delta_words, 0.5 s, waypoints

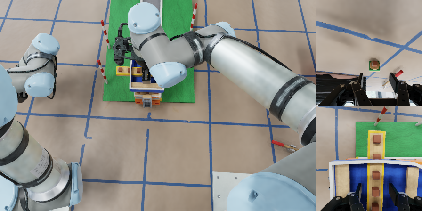R -29 729 440, -1 99 14, 2 -14 99, 59. L -547 833 401, -67 71 -21, 30 0 -95, 59. Camera 900, 1 92 39, 100 -1 0

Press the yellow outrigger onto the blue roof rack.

R right 1 down 4 near 1 tipaway 0 close 55 L right 0 tipaway 0 open 1
